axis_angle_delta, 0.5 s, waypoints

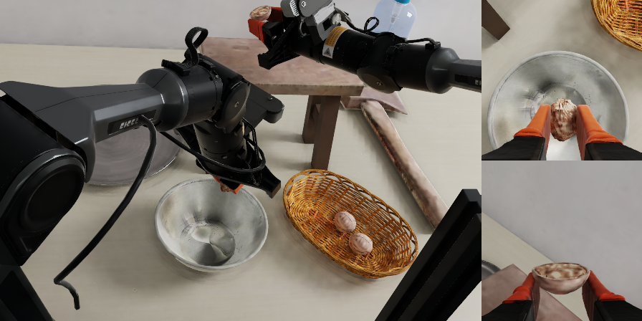R 478 19 253, 75 63 -20, 66 -72 22, 34. L 239 81 143, 27 -24 -93, -69 -73 -1, 20. Camera -263 201 704, 68 -18 -71, -11 -98 14

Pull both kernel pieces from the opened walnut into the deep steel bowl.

right position: -1.4 3.1 -3.0; rotation: 0.18 0.89 -0.42 13.6; gripper: 2.7
left position: -1.2 0.2 -11.0; rotation: 0.75 0.64 -0.14 10.0; gripper: 1.3
